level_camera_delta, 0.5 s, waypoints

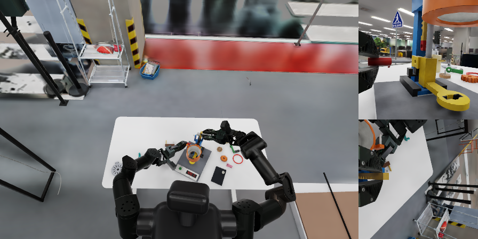R 174 1110 644, -77 50 41, 47 0 88, 12. L 78 1329 690, 82 12 56, -5 99 -13, 15. Camera 1399, 2 83 56, 100 -2 0

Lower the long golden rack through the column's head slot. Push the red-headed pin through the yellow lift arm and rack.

R500513500499500500488 L500500500500500500485
